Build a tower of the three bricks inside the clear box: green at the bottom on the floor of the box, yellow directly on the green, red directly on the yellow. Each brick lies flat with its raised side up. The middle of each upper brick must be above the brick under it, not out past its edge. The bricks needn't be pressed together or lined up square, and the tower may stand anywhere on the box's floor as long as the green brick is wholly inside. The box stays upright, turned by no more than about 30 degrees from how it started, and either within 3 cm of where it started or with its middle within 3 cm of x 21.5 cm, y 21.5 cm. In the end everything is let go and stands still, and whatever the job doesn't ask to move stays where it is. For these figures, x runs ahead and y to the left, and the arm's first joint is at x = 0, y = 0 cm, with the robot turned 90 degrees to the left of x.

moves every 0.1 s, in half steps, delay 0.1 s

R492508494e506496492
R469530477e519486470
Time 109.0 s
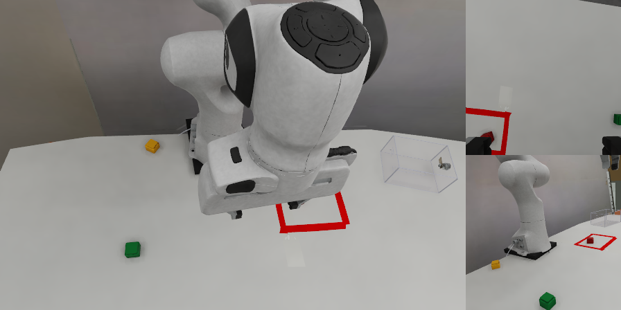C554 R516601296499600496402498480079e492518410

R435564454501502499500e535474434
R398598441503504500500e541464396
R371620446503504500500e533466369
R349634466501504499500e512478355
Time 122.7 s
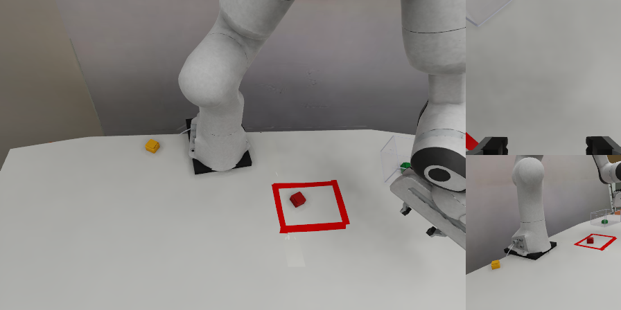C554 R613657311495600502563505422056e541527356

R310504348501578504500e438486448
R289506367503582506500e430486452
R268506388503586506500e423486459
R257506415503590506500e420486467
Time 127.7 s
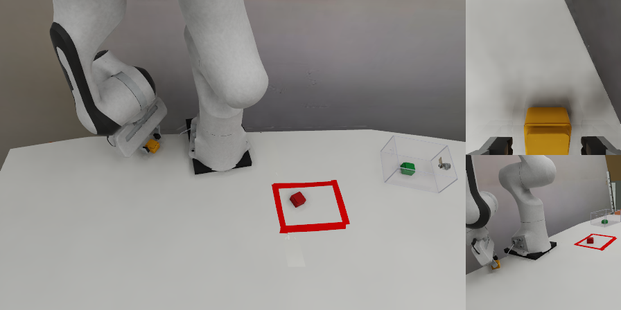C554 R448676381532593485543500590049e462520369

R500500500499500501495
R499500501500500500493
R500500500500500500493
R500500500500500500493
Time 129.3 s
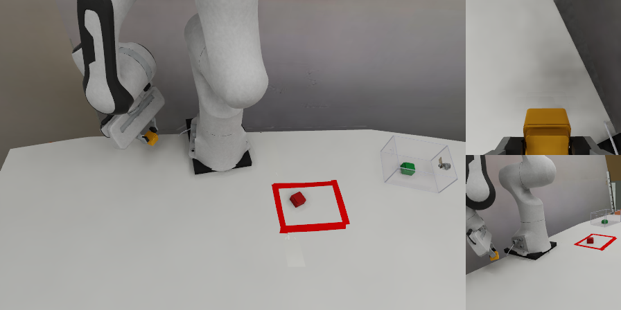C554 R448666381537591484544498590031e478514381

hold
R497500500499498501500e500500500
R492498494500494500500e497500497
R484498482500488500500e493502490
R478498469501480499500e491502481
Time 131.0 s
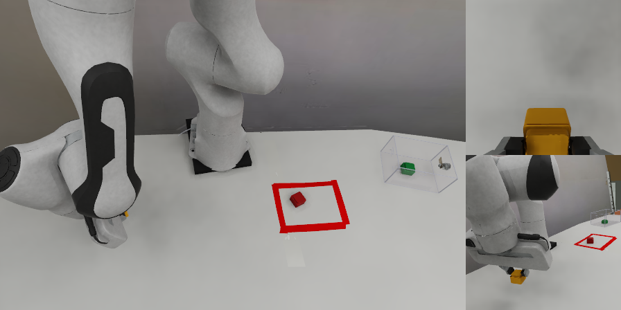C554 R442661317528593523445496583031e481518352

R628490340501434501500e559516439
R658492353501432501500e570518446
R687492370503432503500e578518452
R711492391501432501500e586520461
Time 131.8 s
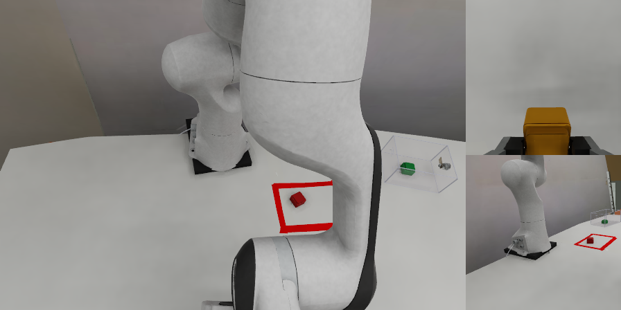C554 R523656270494593535400496495031e513525337

R754492549501434501500e597522521
R745492581503436500500e592522530
R728492607501440499500e587522540
R708492630503444500500e581522548
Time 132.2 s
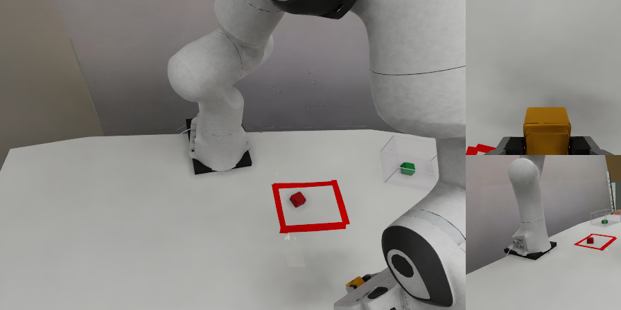C554 R577654283479593529414497448031e533529342

R689492648501446501500e572522553
R667492659501448501500e565522557
R641494663500452500500e556520560
R617494664503456500500e546518561
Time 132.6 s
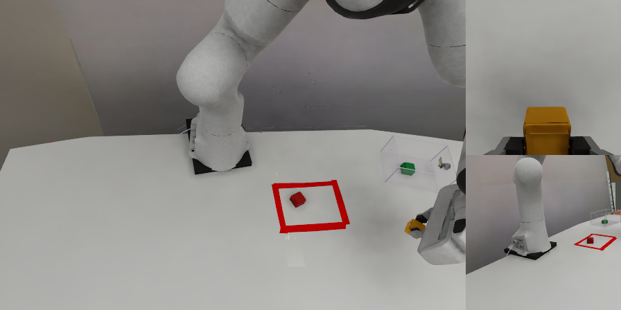C554 R616652316470593519442498419031e547533354

R596494658503460500500e541518557
R574494646501464501500e532516554
R555494630500470500500e524512548
R542496613500474500500e518510541
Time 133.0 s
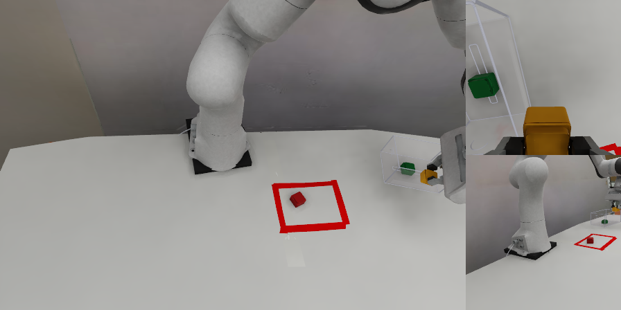C554 R635651349466593511468500405031e555536366

R529498589501480501500e515510532
R518500562501486501500e512510522
R510500532500492500500e506506513
R502500509e503502503
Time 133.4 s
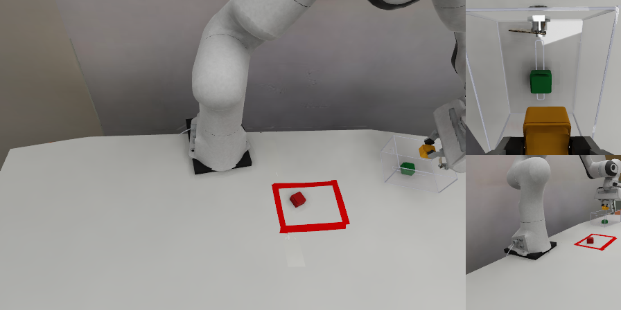C554 R640650367465593508480501402031e557537372

hold
hold
hold
hold
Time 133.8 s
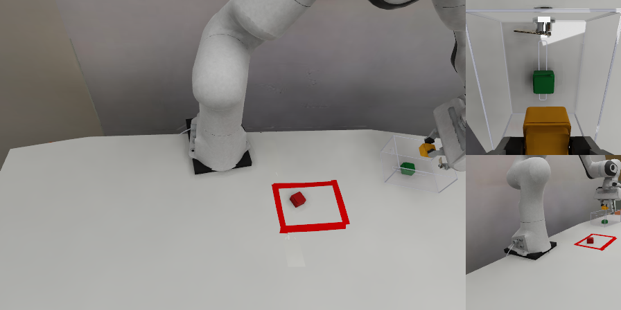C554 R641650367465593507481501402031e558538373

R498524504
R500548506
R501542504
R501534501
R503522500
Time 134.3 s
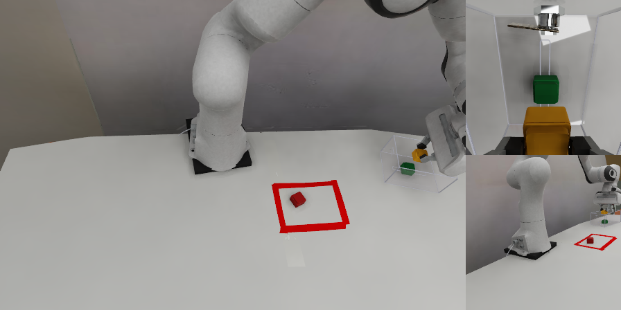C554 R640658368465593507481500402031e560540373

R501534501
R501528501
R503516500
R503510500
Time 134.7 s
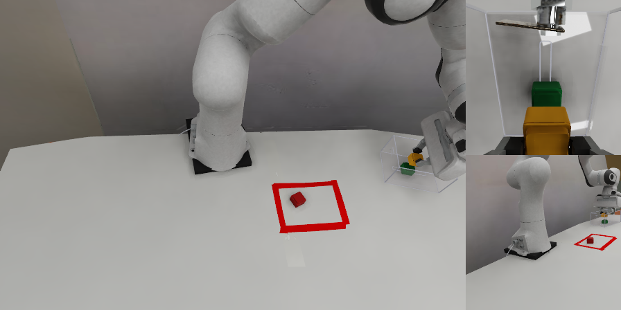C554 R640663368465593507481500402031e562543373

R500516500
R500520500
R503516500
R503514500
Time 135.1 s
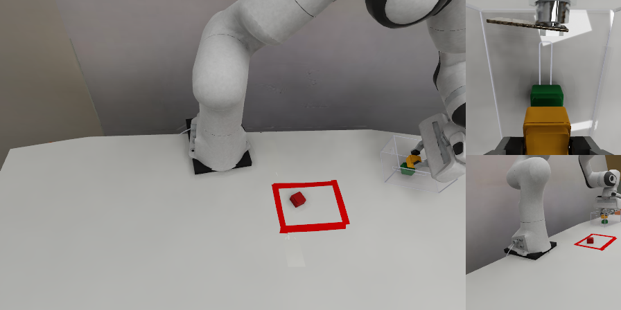C554 R640666368465593507481500402031e563544372

R503510500
R500508500
R501506501
R501506501
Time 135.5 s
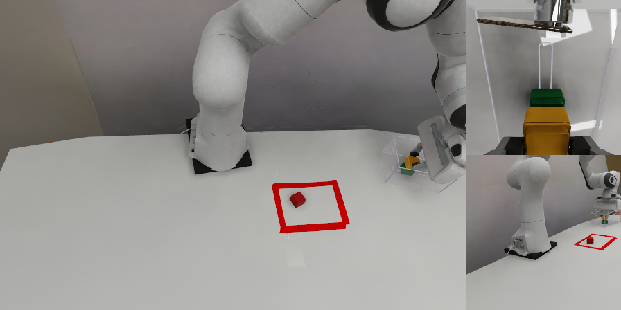C554 R640667368465593507481500402031e564545372

R503504500
hold
hold
hold
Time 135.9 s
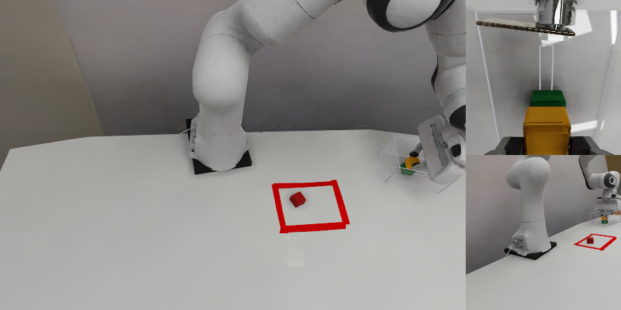C554 R640668368465594507481500402031e564545372

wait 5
R499502499
hold
hold
hold
R500500500500500500514
R500500500500500500512
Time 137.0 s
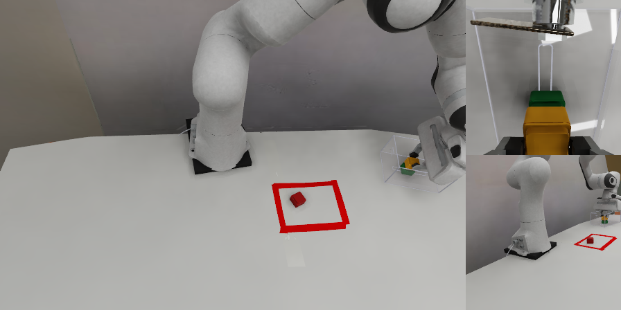C554 R640668368465593507481500402032e564546372

R500500500500500500509
hold
hold
hold
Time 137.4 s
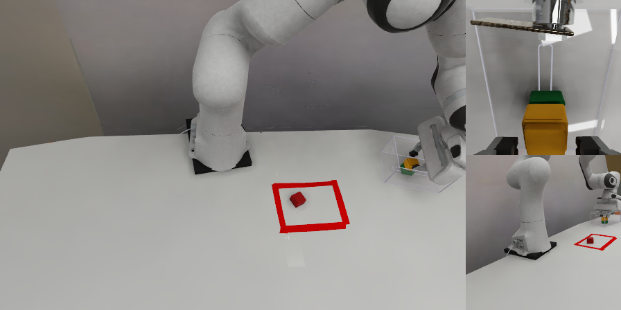C554 R640668368465593507481500402041e564545372

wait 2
R499468499
R497436497500502500500
R486428491499504499515
R478450487500508497515
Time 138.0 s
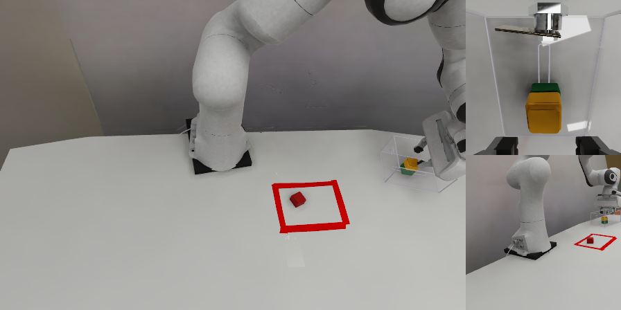C554 R640660367465594507480500402044e561542372

R468482483500508497510
R467488481500508497500
R457488476499510496500
R452494473499514496500
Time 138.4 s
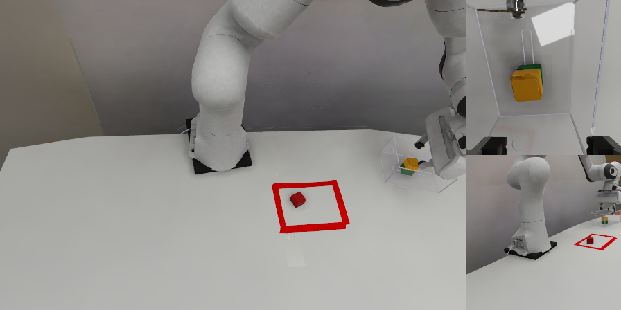C554 R635655363467594508475500403057e555535372

R442502469497516494500
R439502468497516494500
R436502471498516491500
R436504471498518491500
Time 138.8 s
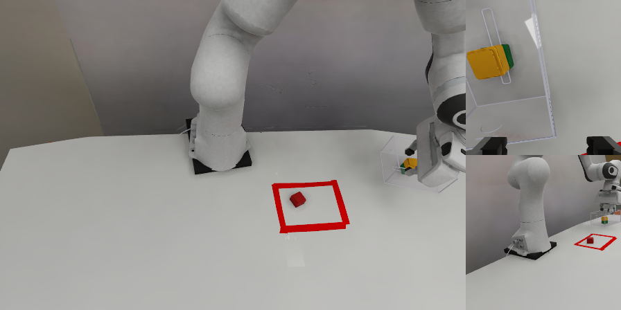C554 R623654357472595510464499407057e548529370

R438508473496520493500
R436510474497520494500
R437510478496520493500
R436512477496520493500
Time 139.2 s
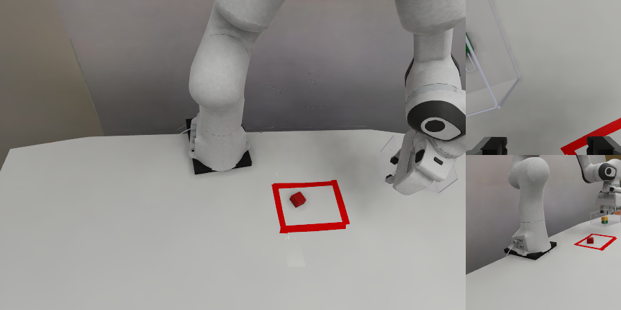C554 R610656351478597512451499413057e540524369

R435512478495520494500
R436512480495520494500
R434512481495520494500
R433512482495520494500
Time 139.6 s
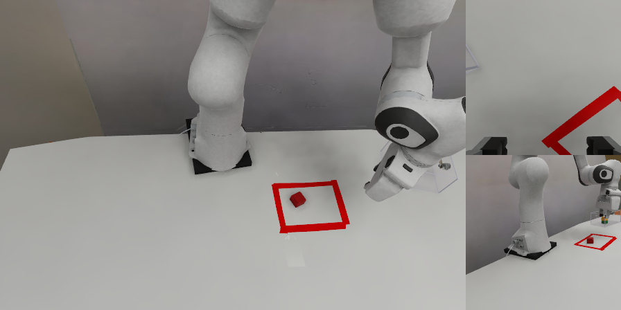C554 R597659346483598511438498421057e534520369

R433512485495520494500
R433510485495520494500
R433512488495520494500
R433512488495518494500
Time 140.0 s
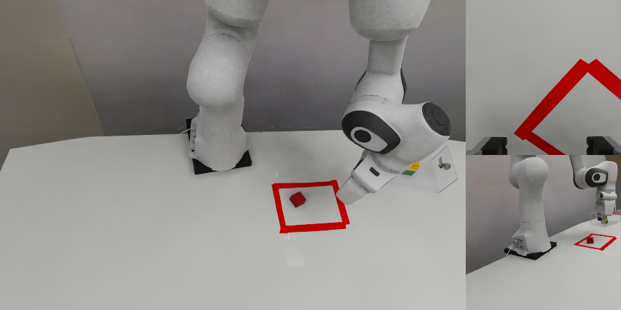C554 R583661342488599509427498432057e528518368

R433512491493516495500
R433512491495516497500
R461506495497510497500
R466504495497508497500
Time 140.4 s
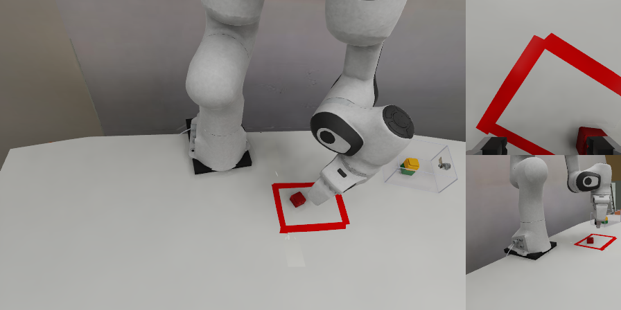C554 R570664340492599507419497441057e524516367

R466504498497508497500
R453508499496508498500
R472504498
R483502499500504500500
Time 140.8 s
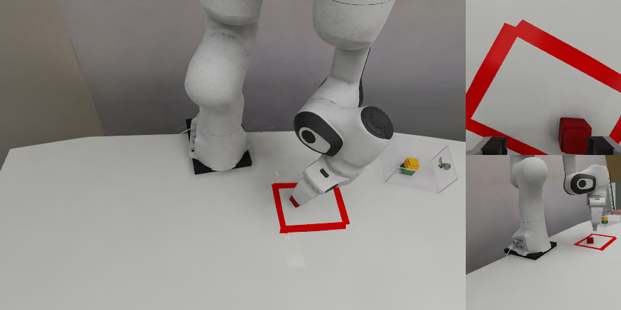C554 R563665340493600505416497445057e522516367

R483502499500506500500
R477504499
R480502499
R483500499499502499500
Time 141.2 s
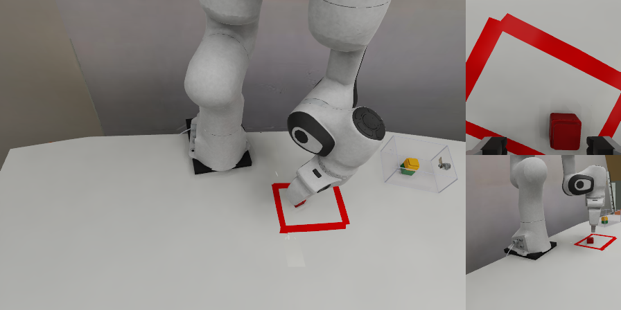C554 R560666340493600505415497447057e522516366

R485500498
R484502501499504499500
R484502501
R492500500
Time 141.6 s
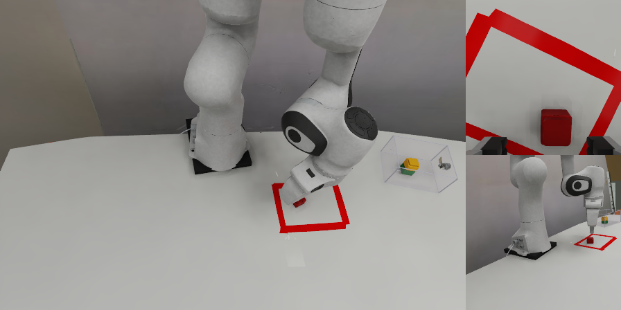C554 R557667339494600504414497449057e521516366

hold
hold
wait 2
R489516502500502500495
R481530503499504499495
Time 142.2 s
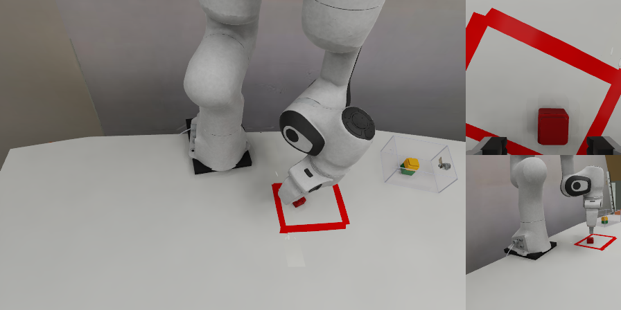C554 R556667339494600504414497450055e522516366

R486530502
R497526503497502497500
R504520502499502496500
R500522500496500496500
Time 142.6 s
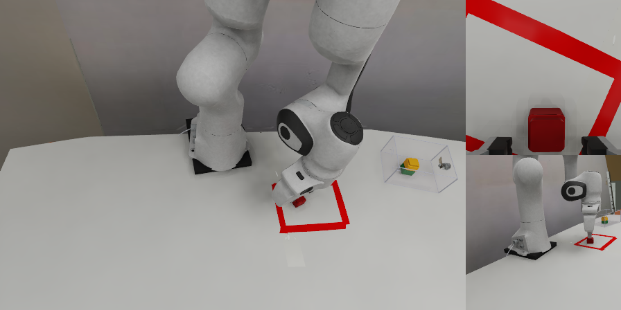C554 R553672340496600503413498451049e528519362

R500522500
R503516503497500497500
R503516503499500496500
R500516500497500494500
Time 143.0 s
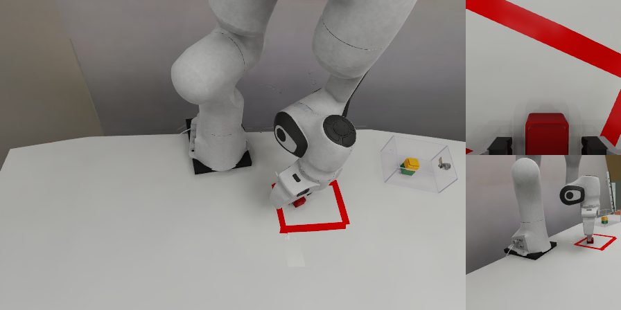C554 R553675340498600501413499451049e532522356

R499516501
R500508503
R503502503
R504500502
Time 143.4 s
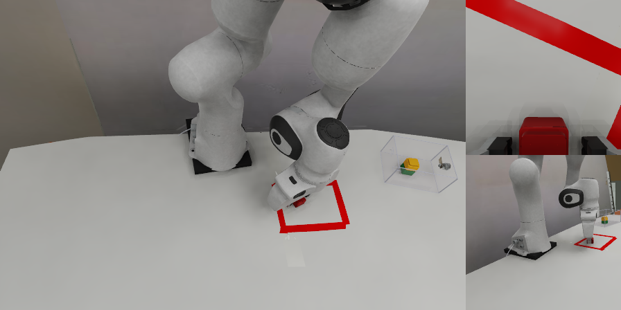C554 R553678340500600501413500451049e534525351

hold
hold
R501500501500500500495
R501500501500500500495
R501500501500500500493
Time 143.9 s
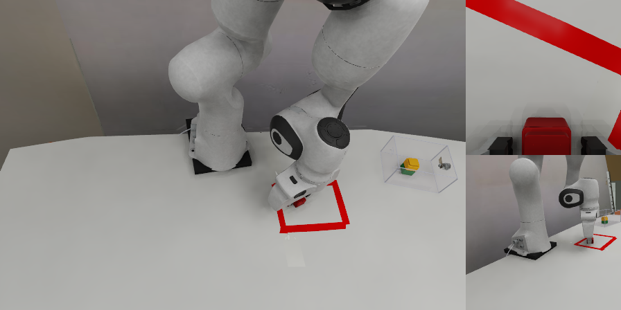C554 R553678340500600501413500451043e534525352

R501500501500500500493
R500500500500500500493
R500500500500500500493
R500500500500500500493
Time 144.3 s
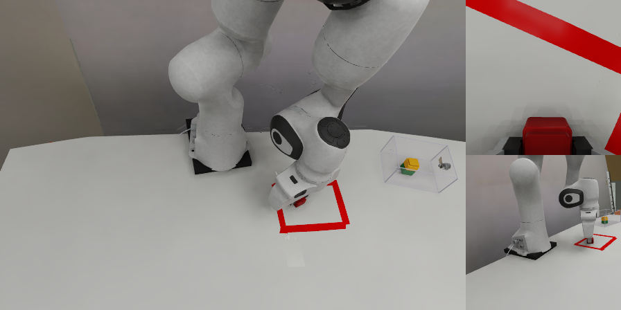C554 R553678340500600501413500451032e534525352

R500500500500500500495
R500500500500500500495
R503474500504498504506
R506446500507496510500
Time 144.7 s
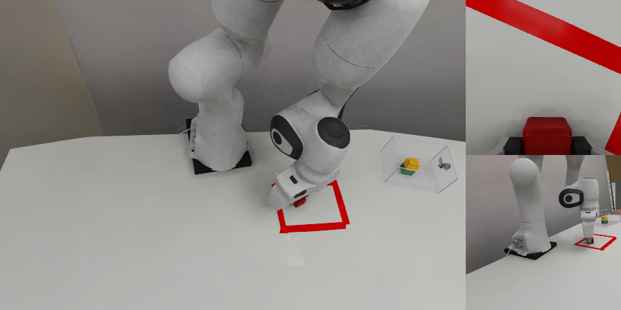C554 R553677340499600501413500451032e533524354

R518436500504494507500
R525448504501492501500e443464565
R530468500499492499500
R537474494496492496500
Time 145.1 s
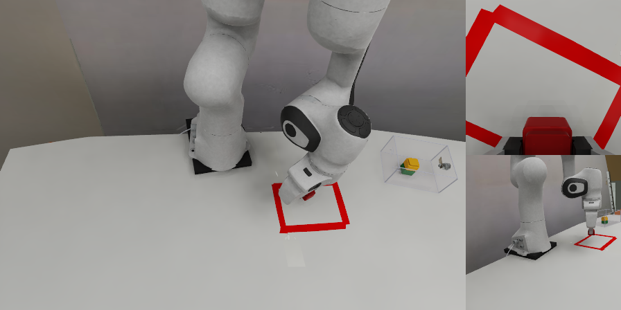C554 R558667340497600503415499447032e524516367

R553482496496488496500
R562484501497484497500
R569486505499484499500
R569486505500482500500
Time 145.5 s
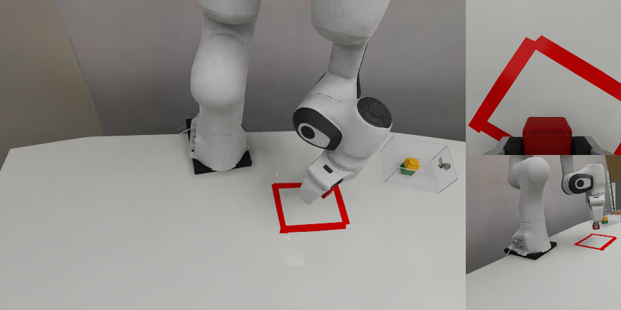C554 R569663340500600500421500439032e522516369

R566488508501482501500
R568488506501482501500
R567488509500482500500
R567488512499480501500
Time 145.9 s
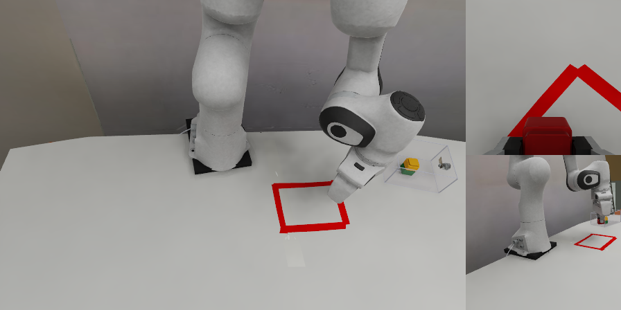C554 R584660342501600501430501429032e525516370

R564486515499480501500
R566486513500480503500
R564488515501480501500
R564488518501480501500
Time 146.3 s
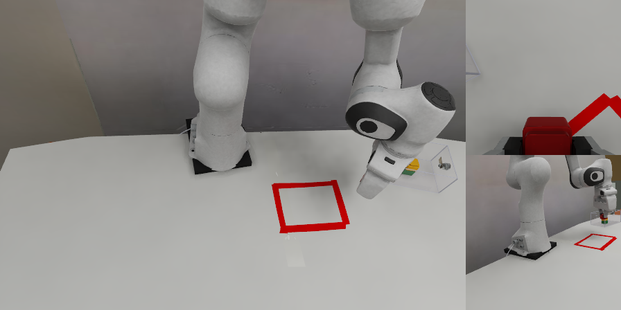C554 R598656346500600500441500419032e529518372

R564488520500480500500
R564488523500480500500
R564490523499480501500
R564490523499482501500
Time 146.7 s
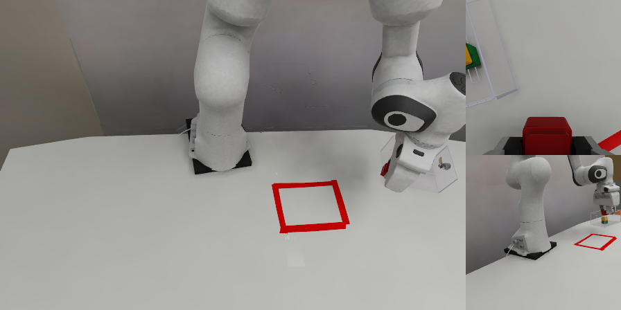C554 R611654351501600501454501411032e534520373

R562492525499482501500
R562494527501482501500
R561498529500482503500
R562498530499484501500
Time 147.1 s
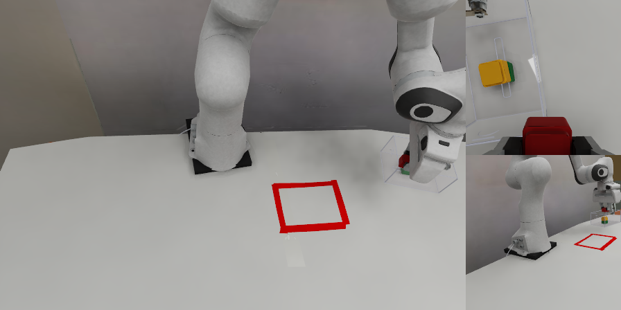C554 R624652357500600501467501406032e540523375

R558502531499486501500
R555504531500486500500
R544512522500490500500
R536518516499492501500
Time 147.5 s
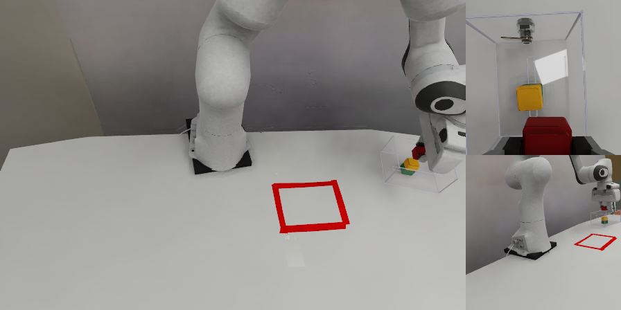C554 R636652365501600501477501403032e546527376

R523528511499494501500
R518530508
R510524502
R504520499
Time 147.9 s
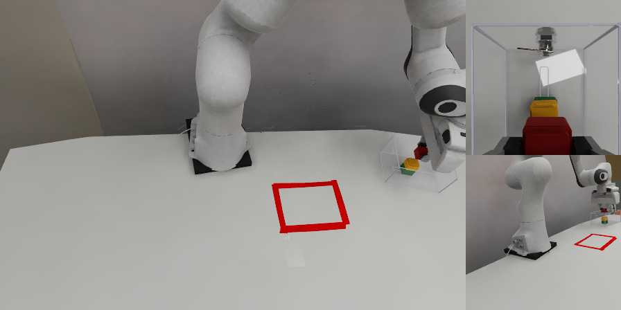C554 R641657368500600500481500402032e551531377

R503518497
R503520497
R503518497
R503514497
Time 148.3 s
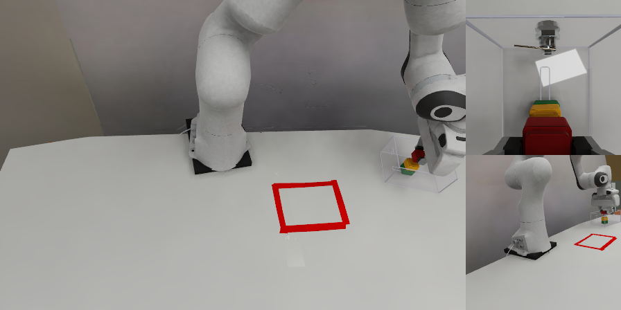C554 R641661368500600500480500402032e554533377

R500514497
R502516496
R502512496
R502504496
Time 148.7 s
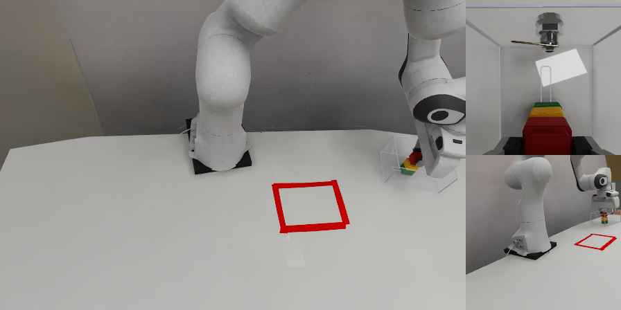C554 R641664368500600500480500402032e555535377

hold
hold
hold
hold
hold
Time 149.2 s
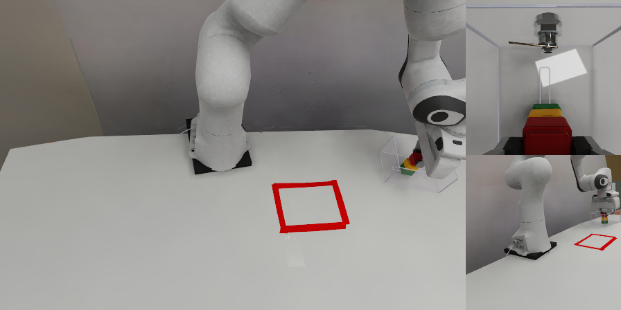C554 R642664368500600500480500402032e556535377

hold
R499504501500494500500
R499508501500490500500
R497508500500494500500
R500506497
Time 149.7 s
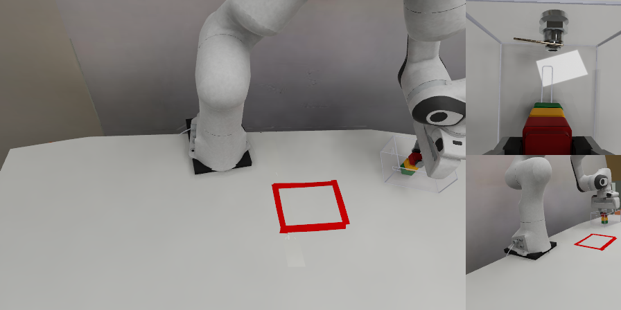C554 R641665368500600500484500401032e556535377

R501502499500500500514
R503502500500500500511
R501502501500500500508
hold
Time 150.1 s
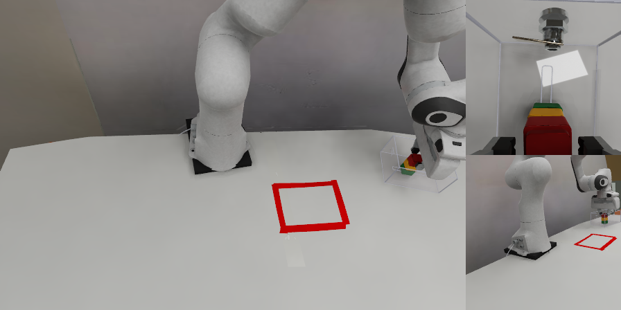C554 R641665368500600500485500401044e556535377

hold
hold
hold
hold
R500460500500500500516
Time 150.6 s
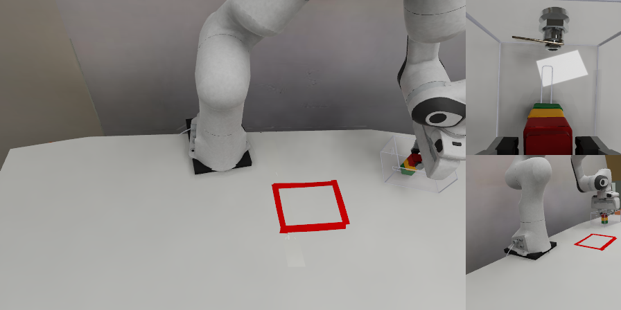C554 R641665368500600500485500401040e555535377

R500420500500500500516
R496392498500500503509
R493398498
R494452500
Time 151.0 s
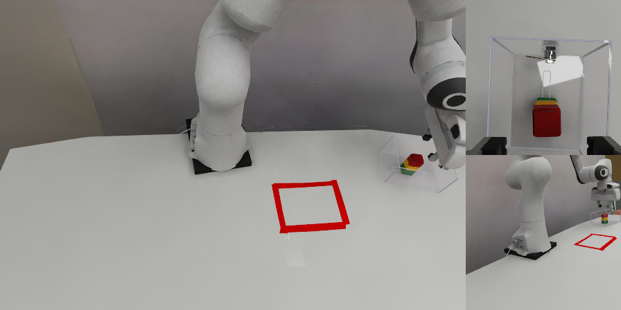C554 R642649368500600501485501401056e548529377

R497488503
R497508500
hold
hold
